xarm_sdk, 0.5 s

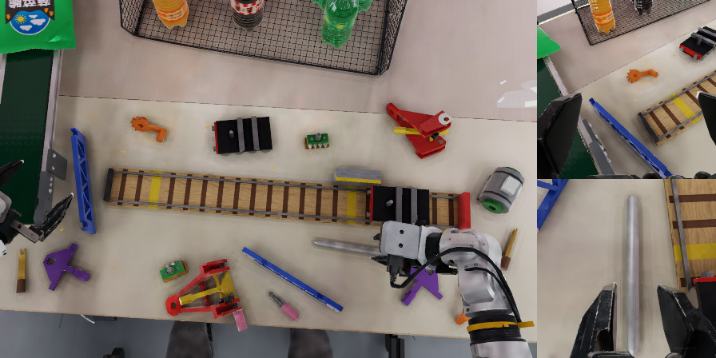R 242 -210 45, 8 60 -79, 99 -12 0, 28. L 299 301 193, 82 -43 -39, -51 -85 -14, 82. Camera 139 -29 850, 26 1 -97, 3 -100 0
right.set_servo_cartesian([241.9, -209.6, 45.3, 179.7, -37.5, 83.1])
right.set_gripper_position(287)
left.set_servo_cartesian([299.0, 301.1, 192.6, -160.4, -65.9, -48.9])
left.set_gripper_position(850)

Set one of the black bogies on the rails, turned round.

right.set_servo_cartesian([292.5, -200.1, 75.0, 164.6, -42.2, 86.3])
right.set_gripper_position(333)
left.set_servo_cartesian([299.1, 300.9, 192.5, -160.4, -65.8, -48.9])
